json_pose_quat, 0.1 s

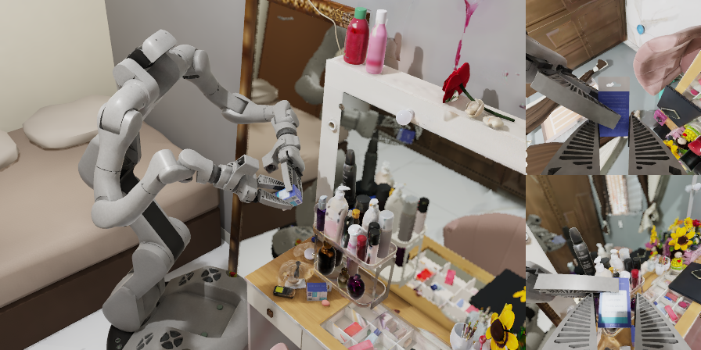R 498 -129 544, 77 45 -45, 40 -89 -20, 67. L 516 -112 551, 39 -90 -21, 42 38 -83, 51. Camera 904 -1463 1579, -28 78 -56, 94 34 0
{"right": {"position": [0.498, -0.129, 0.544], "rotation": [0.191, -0.842, -0.129, -0.487], "gripper": 0.067}, "left": {"position": [0.516, -0.112, 0.551], "rotation": [0.295, 0.058, 0.775, -0.555], "gripper": 0.051}}

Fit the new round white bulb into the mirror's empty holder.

{"right": {"position": [0.490, -0.133, 0.550], "gripper": 0.068}, "left": {"rotation": [0.294, 0.058, 0.775, -0.556], "gripper": 0.049}}
